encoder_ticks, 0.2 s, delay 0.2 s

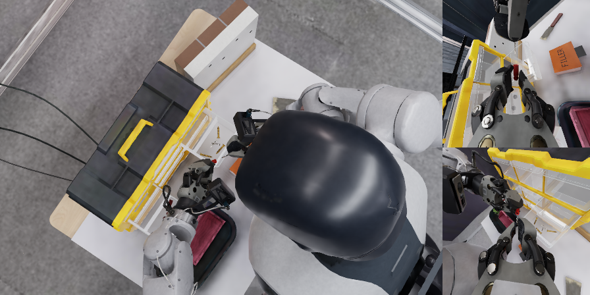R joints -126 -62 85 -139 -54 -20 35, 248 -65 278, 52 75 -42, 68 -66 -34, 4. L joints 67 -43 -32 -111 109 -21 15, 284 -11 246, 16 -92 -36, -73 13 -67, 9. Camera 163 116 1601, 8 -13 -99, -85 -53 0
620,1342,3018,466,1438,1822,2450,4,2805,1563,1679,786,3292,1809,2221,9

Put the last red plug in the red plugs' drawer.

843,1447,2989,540,1532,1747,2644,0,2818,1665,1591,712,2992,1651,1992,0
